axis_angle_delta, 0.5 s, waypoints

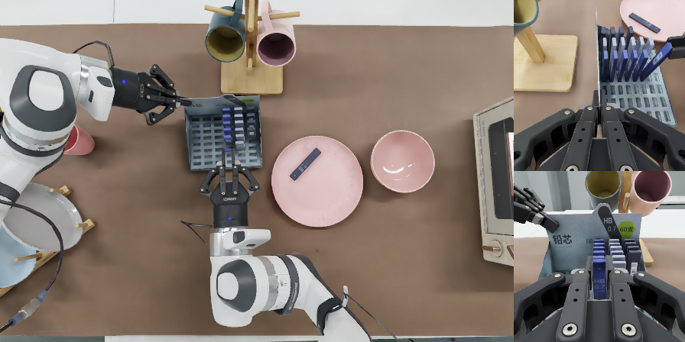R 563 61 113, 99 5 -11, 5 -100 -2, 18. L 681 156 129, 1 -77 -64, -100 -1 0, 3. Camera 439 -1 854, 12 0 -99, -1 -100 0

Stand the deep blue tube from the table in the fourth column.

right position: 1.6 -0.1 0.3; rotation: -0.05 1.00 -0.02 8.8; gripper: 3.1
left position: 0.1 0.4 -0.2; rotation: 0.71 0.67 -0.21 0.7; gripper: 0.0
